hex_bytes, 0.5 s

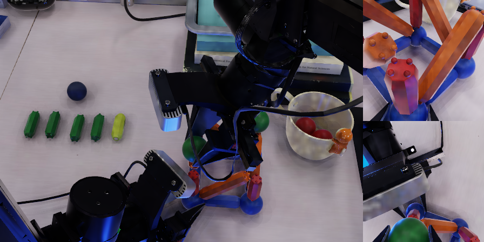R 19 473 346, -47 87 -13, -26 0 97, 33. L 12 590 340, 72 37 59, 63 0 -78, 34. Camera 609, 0 77 64, 100 0 0

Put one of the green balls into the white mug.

5299086476B76A5BE3FFF800800800800800800FFF
